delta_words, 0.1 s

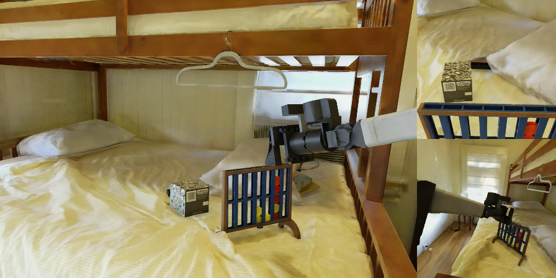R 209 212 789, -39 30 87, 91 -2 41, 74. Camera 482, 1 19 98, 100 -3 0

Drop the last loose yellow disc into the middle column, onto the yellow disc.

R right 17 up 11 near 33 tipnear 4 cw 1 tipright 1
